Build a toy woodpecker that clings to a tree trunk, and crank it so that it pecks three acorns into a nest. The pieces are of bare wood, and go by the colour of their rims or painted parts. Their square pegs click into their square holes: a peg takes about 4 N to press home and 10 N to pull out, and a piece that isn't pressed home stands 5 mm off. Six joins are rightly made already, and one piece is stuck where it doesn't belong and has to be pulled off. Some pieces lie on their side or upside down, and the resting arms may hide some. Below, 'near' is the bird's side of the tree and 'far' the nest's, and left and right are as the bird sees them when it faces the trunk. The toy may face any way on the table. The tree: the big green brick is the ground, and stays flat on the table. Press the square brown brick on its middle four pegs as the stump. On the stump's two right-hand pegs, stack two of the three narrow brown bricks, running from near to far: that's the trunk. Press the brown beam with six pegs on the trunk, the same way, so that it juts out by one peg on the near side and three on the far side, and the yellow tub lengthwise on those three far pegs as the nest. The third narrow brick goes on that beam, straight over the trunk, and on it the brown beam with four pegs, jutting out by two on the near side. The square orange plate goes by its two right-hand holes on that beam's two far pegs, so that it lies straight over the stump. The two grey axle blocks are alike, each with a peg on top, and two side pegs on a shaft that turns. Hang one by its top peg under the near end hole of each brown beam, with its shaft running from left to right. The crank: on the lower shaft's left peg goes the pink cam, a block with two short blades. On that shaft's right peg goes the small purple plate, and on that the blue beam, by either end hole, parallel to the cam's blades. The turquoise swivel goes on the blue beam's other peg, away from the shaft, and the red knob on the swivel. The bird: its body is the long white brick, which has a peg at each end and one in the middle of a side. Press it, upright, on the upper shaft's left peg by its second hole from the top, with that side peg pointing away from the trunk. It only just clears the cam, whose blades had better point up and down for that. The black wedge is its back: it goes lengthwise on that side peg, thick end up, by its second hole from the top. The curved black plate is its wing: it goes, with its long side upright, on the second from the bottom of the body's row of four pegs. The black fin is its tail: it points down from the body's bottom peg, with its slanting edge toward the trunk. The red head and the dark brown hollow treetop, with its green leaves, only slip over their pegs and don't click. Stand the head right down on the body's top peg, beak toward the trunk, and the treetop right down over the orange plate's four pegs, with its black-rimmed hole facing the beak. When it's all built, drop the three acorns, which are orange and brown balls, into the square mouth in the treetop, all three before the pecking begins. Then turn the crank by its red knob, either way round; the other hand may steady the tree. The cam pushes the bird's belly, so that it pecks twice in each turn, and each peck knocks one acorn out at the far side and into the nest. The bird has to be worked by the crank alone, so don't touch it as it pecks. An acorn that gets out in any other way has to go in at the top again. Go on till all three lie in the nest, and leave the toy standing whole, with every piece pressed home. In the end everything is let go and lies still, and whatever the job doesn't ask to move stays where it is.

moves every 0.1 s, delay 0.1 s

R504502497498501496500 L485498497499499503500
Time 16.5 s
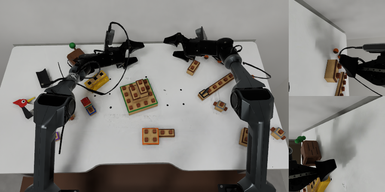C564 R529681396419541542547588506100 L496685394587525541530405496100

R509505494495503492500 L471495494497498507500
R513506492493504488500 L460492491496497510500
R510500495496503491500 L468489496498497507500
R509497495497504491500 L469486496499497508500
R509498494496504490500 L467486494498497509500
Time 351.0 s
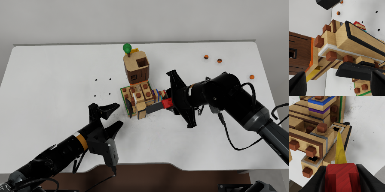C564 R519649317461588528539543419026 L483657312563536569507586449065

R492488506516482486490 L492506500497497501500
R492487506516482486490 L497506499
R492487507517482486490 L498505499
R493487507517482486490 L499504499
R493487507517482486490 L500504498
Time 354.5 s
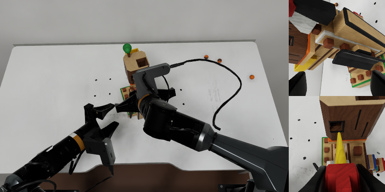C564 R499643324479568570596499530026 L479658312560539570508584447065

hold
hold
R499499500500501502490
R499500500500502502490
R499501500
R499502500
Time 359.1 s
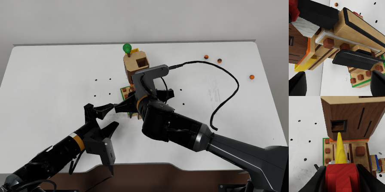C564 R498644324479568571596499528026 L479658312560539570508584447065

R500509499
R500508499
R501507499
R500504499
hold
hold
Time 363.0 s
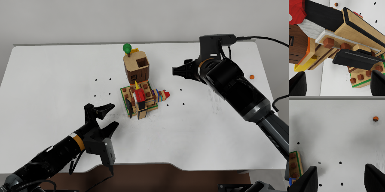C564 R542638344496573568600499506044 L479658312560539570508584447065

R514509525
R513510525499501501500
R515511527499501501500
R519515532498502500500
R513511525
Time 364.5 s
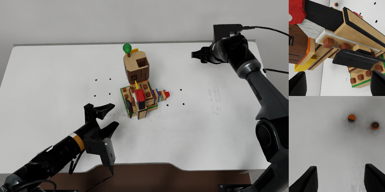C564 R563664371504584555600496500044 L479658312560539570508584447065

R515521532
R511515525
R511516524502500502500
R511518527502499502500
R513522531501499502500
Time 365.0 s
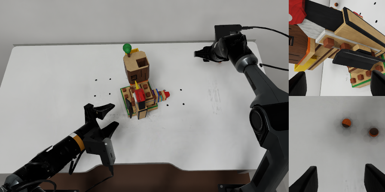C564 R568673379503585552600495501044 L479658312560539570508584447065

R513527531
R512528531501499502500
R509519524502499502500
R507516522503499502500
R505513521504499502500
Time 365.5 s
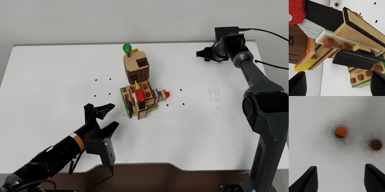C564 R573687388501587549600497503044 L479658312560539570508584447065

R504510520504500502500
R503509517504500501500
R502506515503500501500
R502504515504500501500
R502502514504500501500
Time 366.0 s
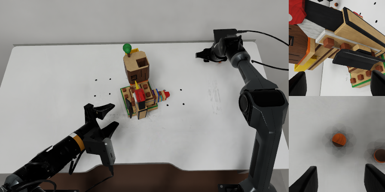C564 R574694393500587549600497505044 L479658312560539570508584447065

R502501512504500501500
R501500512504500501500
R501500512504500501500
R501500513504501501500
R501499512504501501500
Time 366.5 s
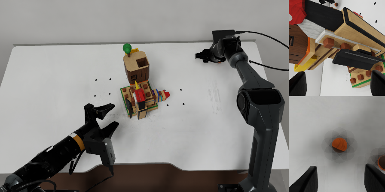C564 R574698394500587549600497506044 L479658312560539570508584447065

R501496510503501501500
R501494509503501502500
R501493508503501502500
R502494506503501501500
R502494504
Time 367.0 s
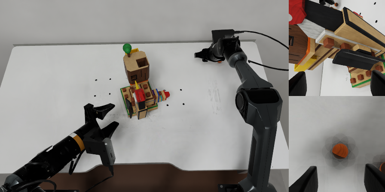C564 R574699396499587550600498505044 L479658312560539570508584447065

R501495504
R501496504
R501496503
R500496502
R500497501
R499498501
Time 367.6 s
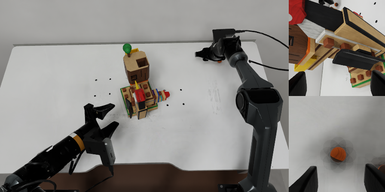C564 R575698397499586551600498505044 L479658312560539570508584447065

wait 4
R499506504
R498513507
R498514506
R498519505
R499519505
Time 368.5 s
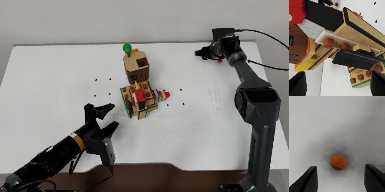C564 R575699399499585553600498505044 L479658312560539570508584447065

R499517506
R499513503
R499512502
R499512502
R499514503
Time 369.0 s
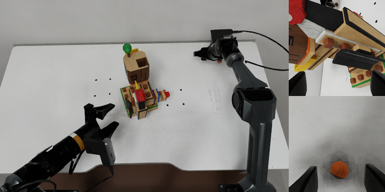C564 R575703401499585553600498505044 L479658312560539570508584447065

R499515503
R499514502
R499511500498499500470
R500509499498499500470
R499508498498499500483
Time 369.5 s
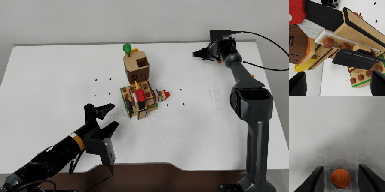C564 R574705403499585553600499504024 L479658312560539570508584447065

R499508497
R500508497
R500508496
R500507496
R500507496
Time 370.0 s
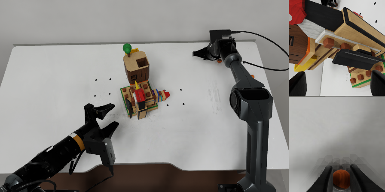C564 R574705404498584554600499505016 L479658312560539570508584447065

R500507496
R500506497
R500506497
R500506497
R500506497
R500505497
R500505497
R500505497
R500504498
R500504498
R500504498
R500504499
R500504499
R501495494
R501486490
R501480485499500500517
R501473485500500500517
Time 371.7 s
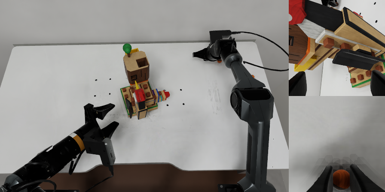C564 R574706401499586552600499505019 L479658312560539570508584447065

R501467489502500500521
R501456498507500500513
R501452503509501500510
R500455504509501500500
R500464508509501500500
